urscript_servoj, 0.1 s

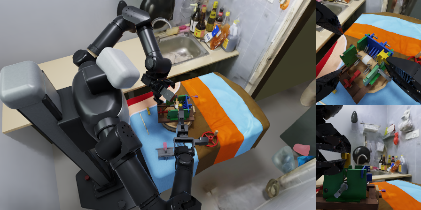R joints -46 -72 81 -118 -141 12 28, 387 -46 233, 40 91 1, 1 1 -100, 16. L joints 61 155 64 -124 142 54 68, 379 82 209, 50 10 -86, -80 -31 -51, 92. Camera 32 -555 1146, 23 53 -82, 92 -40 0
servoj([-0.7973, -1.2552, 1.4070, -2.0598, -2.4578, 0.2057, 0.4897]) # right
rq_move(210) # right
servoj([1.0726, 2.7073, 1.1247, -2.1628, 2.4715, 0.9508, 1.1781]) # left
rq_move(0) # left

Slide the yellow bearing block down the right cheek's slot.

servoj([-0.7986, -1.2558, 1.4067, -2.0539, -2.4599, 0.2154, 0.4893]) # right
rq_move(255) # right
rq_move(1) # left
